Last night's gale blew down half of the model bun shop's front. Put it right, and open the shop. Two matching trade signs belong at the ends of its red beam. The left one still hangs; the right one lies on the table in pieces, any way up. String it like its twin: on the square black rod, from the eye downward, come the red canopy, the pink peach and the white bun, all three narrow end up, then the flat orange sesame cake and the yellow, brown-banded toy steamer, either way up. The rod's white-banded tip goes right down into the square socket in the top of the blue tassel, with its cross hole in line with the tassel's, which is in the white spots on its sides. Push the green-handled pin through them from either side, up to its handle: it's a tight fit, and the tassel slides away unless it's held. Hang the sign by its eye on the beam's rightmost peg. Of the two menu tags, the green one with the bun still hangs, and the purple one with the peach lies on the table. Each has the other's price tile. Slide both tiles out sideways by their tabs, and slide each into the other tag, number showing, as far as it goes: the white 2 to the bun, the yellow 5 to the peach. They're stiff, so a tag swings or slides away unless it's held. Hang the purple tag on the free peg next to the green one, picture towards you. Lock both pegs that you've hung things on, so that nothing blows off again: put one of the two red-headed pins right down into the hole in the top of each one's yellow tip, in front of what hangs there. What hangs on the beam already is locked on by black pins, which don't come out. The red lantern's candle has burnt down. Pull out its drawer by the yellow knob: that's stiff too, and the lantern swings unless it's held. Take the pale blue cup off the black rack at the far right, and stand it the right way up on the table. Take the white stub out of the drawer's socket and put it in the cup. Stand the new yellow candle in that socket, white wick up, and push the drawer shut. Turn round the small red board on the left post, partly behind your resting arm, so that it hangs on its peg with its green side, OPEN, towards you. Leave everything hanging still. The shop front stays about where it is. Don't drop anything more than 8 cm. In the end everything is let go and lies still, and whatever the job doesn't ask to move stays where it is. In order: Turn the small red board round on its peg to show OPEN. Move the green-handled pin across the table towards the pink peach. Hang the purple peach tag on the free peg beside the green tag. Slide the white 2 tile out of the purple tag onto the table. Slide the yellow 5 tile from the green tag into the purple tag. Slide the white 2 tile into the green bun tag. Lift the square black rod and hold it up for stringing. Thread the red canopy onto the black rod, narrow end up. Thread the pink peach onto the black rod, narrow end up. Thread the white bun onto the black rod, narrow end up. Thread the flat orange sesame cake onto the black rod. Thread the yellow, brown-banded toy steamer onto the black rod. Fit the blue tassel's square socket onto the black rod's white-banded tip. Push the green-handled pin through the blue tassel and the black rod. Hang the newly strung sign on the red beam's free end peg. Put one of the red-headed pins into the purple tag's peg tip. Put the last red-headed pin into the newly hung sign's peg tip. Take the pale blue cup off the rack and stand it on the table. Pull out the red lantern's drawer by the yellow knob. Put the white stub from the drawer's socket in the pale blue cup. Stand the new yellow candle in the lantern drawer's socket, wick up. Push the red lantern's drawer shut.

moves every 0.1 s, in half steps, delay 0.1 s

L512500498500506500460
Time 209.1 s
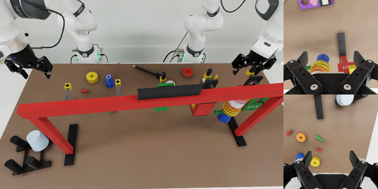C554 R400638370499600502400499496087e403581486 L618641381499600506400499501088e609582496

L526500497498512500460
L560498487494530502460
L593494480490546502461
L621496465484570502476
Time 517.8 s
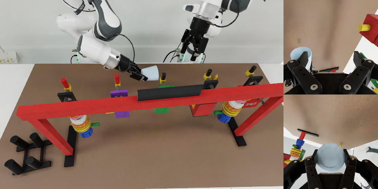C554 R515669404580560498484523596061e414579499 L552638397468586461474531591088e639587521

R495488522514514500490 L388614571508542572500
R486488516506510500490 L396600570508540568500
R484490516504508502490 L404586564506536562500
R484490516502506502490 L427554552507528550500
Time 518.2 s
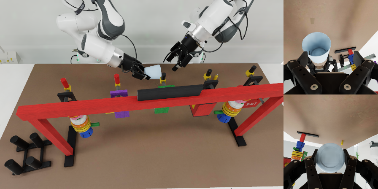C554 R516669405580560498488519597061e414579500 L537655403439574472483523596088e649591513

R484488516502506502490 L445528541505522540500
R486488516 L471500525503512528500
R488486514 L490482512502506520500
R490490510 L502476504500502514500
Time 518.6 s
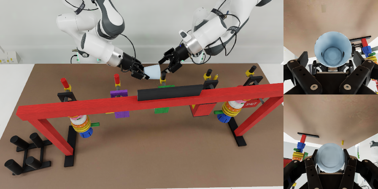C554 R515668406580560498490517598061e414579501 L528663409426564481490518598088e657598501

R494494506 L506476500498502510500
L506480498498500508500
R502504496 L506480498500500508500
R504504494 L506482500500500508500
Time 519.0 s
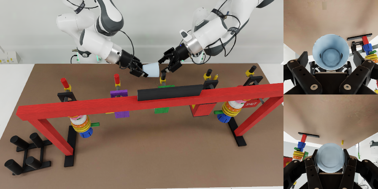C554 R514667407579561496491518598061e413579505 L528662409424562481490518598088e658599500

R504504494 L506486500
R506504496 L506492500
R506504496 L504498502
R506504496 L502502502
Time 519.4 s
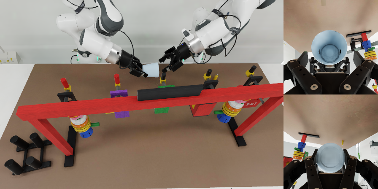C554 R514667407579561496491518598061e413579505 L528660409422560481490518598088e660601500

R506504496 L500504502
R504504494
R504504494
R504502494
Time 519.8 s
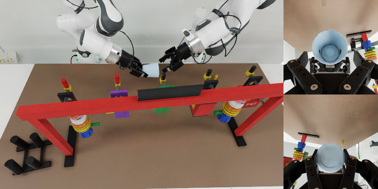C554 R514667407579561497491518598061e413579505 L529660409422560481490518598088e660601501

R504500494
R504496494 L494504498
R504496496 L490508498500500500500
L478516495
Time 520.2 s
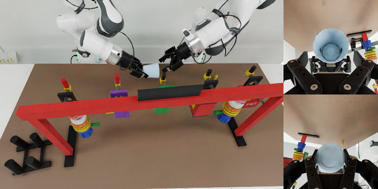C554 R514668407580560497491517598061e413579504 L529660410422559481490518598088e660601500

L468524491500500502500
L458530489
L454536485
L456534483498498500500
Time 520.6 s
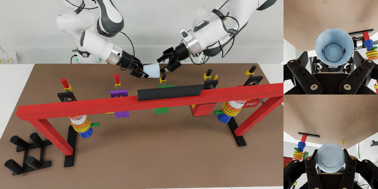C554 R514667406580560497491517598061e414579503 L525662410420558482490517598088e660601498

L462534481
R502498506 L466532485
R506494508 L468532489498502494500
R504494506 L474528491498502492500
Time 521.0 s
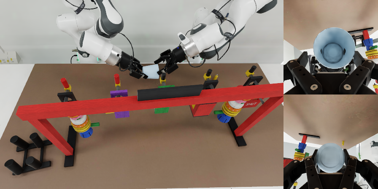C554 R514668406580560497491517598061e414579503 L522664409419555481489517598088e659602493

R500494502 L482522488498500492500
R496496498 L488518484498498492500
R494496498 L490516484498498492500
R494496498 L490516484498498492460
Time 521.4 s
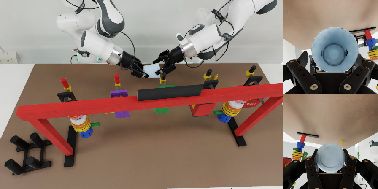C554 R515668407580560497490518598061e414579503 L520665410419555482490517598088e658602491

R494496498 L488518484498498492460
R494496498 L488518484498498492460
R496494496 L486518496500500492460
R500492500 L490516500502500494460
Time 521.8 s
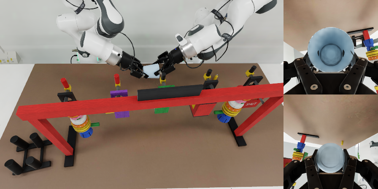C554 R514668406580561497490518598061e414579503 L520665408420556480489518598074e657601490

R504492502 L496514502502500496460
R506492504 L498514504
R506492506 L498514506
R506492506 L498514506
R506492506 L498514506
R506492506 L498514506
R506492506 L498514506
R506492506 L498514506
R506492506 L498514506
R506492506 L498514506
R506492506 L498514506
R506492506 L498514506
R506490506502500498520 L498514506
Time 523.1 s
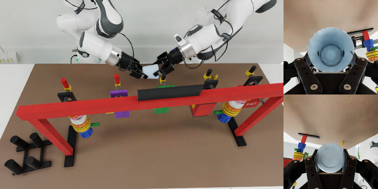C554 R513669406579561497490518598061e414579503 L519665407420557480489519598074e655600490

R506490506502500498520 L498514506
R506490506502500498520 L498514506
R500496504502500500513 L498512504
R480518498 L502498496
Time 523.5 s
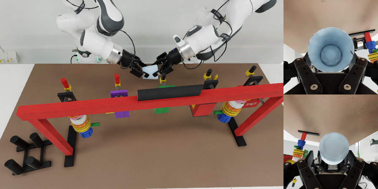C554 R516664407581559497490518598081e413579504 L519668408421558482491518598074e654600489

R468532491500500504500 L506490492
R452524491 L506486492
R440510493 L506486492
R430498494 L506488494
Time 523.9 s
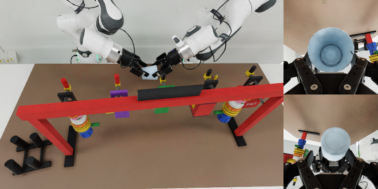C554 R515664406581559497491518598081e413579505 L518668408421559482491518598074e653599489

R424490500498498506500 L504488498
R428496504498498508500 L502490500
R438504506498498508500 L500492504
R450516507500498510500 L512494500496502496490
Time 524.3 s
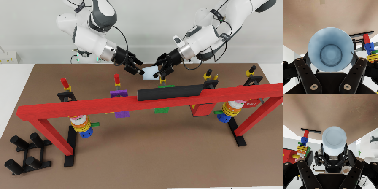C554 R509658405582557496491519598081e412579509 L519668407421559480489518598074e654599490

R460524505500498510500 L528498497494502490490
R466530501502498510500 L564516490489504468490
R468532499502498508500 L596538486485506448490
R468532499502498508500 L635564477484506422490
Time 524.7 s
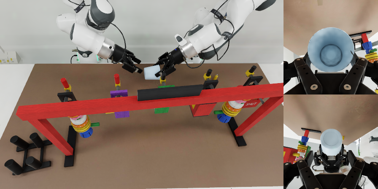C554 R508657406582558496491519598081e411579511 L523666406424561479491522597074e653598494

R470530499502500508500 L659586468482504404490
R474524497502500506500 L673598462485504392490
R484516500 L675604458487506388490
R492508500 L675602456493508388490
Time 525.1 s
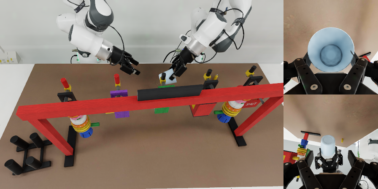C554 R504660406580560497491518598081e411579511 L545673404452584474506532594074e646589510

L675596454497510390490
L677590454503510390490
L679584454507512390490
L669580456511510396490
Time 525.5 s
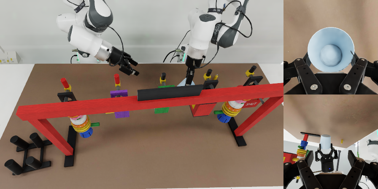C554 R503661406580560497490518598081e411579511 L571686399499596473527526592074e630583512

L659578458512510402490
L627574463512506420490
L603570468510504436490
L569562476507502456490
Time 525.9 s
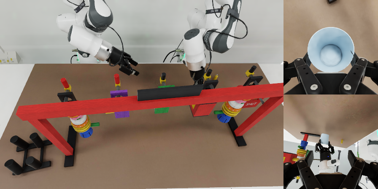C554 R503661406580560497490518598081e411579511 L591696396537590477540508591074e616581505

L546554481505500470490
L530540485502500480490
L522532485498502486490
L518524484498502490490
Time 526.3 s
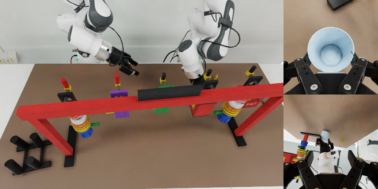C554 R503661406580560497490518598081e411579511 L597704394547586479540500591074e606581499

L516518486498502492490
L516518490498500492490
L516518490498500492490
L516518490498500492490
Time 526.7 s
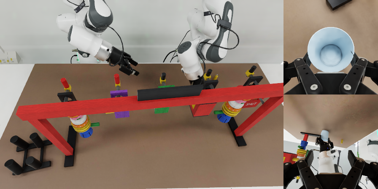C554 R503661406580560497490518598081e411579511 L597705394547585479540500591074e605582498

L516516490500502492490
L516514492500502492514
L516514492500502492514
L516514492500502492514
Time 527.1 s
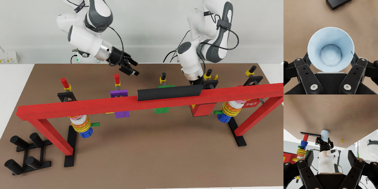C554 R503661406580560497490518598081e411579511 L597705394548585479540500592076e605582498

L514512492500502492509
L506502496500500494500
L498488498
L484468502
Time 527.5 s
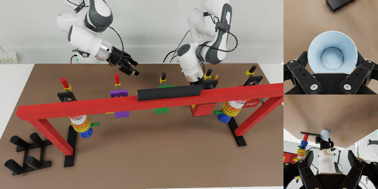C554 R503661406580560497490518598081e411579511 L599707393550584479541499591088e603582497

L476450507
L466430517500502500500
L457414527500504500500
L447388533502516504500
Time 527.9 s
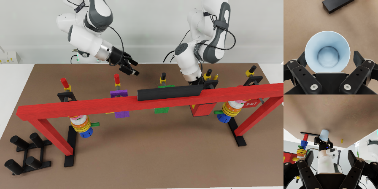C554 R503661406580560497490518598081e411579511 L596703392551583477542499591088e603582498

L441370533502528506500
L437348520504546508500
L440332511504562508500
R514498492492498498461 L442326491502570506500e606502583
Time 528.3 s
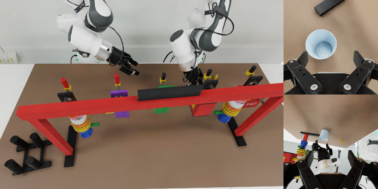C554 R503661406580560497490518598081e411579511 L586687391547583469555500584088e610581504

R528496485484494494461 L447324477500574504500e590506568
R565490464462488485462 L451330459496574500500
R597486444447486477481 L451338443494574498500
R634488421429482470500 L452348425492570496500
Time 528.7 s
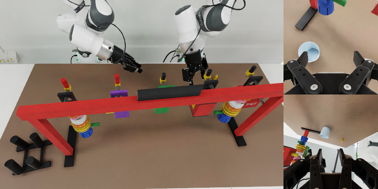C554 R509657404583555492486534593041e412579508 L575659383530582451583502555088e620581511

R652494408421482470500 L452354413492568494500
R622504419439486477500 L467400441496548496500
R622506411439490479500 L470418437496542496500
R588508426454496485500 L477456461500528498500
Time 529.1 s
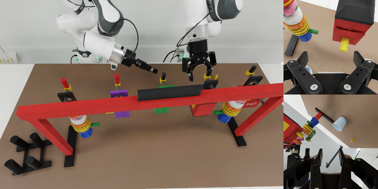C554 R526655397590541484485564575042e415580499 L570642372519578440595502532088e622581511

R604498420442498483500 L469452441500532498500
R584502438456500487500 L477466457502522498500
R604498430444502485500 L479474447502520498500
R585504440456502489500 L485486464502512500500
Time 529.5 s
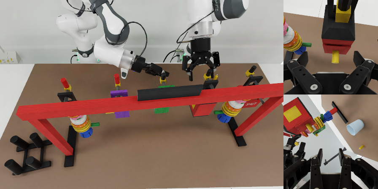C554 R540652388594526477489585552042e420583486 L567635364512576436598500519088e620581508

R604502426442504487500 L485492456502514500500
R586508436456504491500 L489494470504512500500
R598508428448508489500 L495508468504510502500
R608508423442510489500 L497522466504506502500
